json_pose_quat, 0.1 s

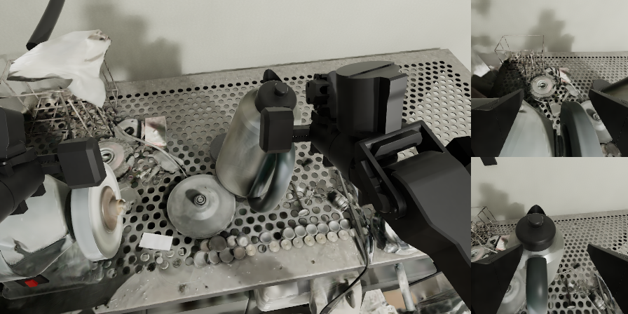R 373 -178 312, 88 2 -48, -3 -100 -8, 86. L 359 219 314, 83 -3 -56, -3 -100 1, 86. Camera 65 -5 666, 56 -10 -82, -17 -99 1
{"right": {"position": [0.373, -0.178, 0.312], "rotation": [0.028, -0.860, 0.033, -0.508], "gripper": 0.086}, "left": {"position": [0.359, 0.219, 0.314], "rotation": [0.013, 0.883, -0.009, 0.469], "gripper": 0.086}}

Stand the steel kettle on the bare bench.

{"right": {"position": [0.378, -0.147, 0.328], "rotation": [0.061, -0.831, 0.061, -0.550]}}
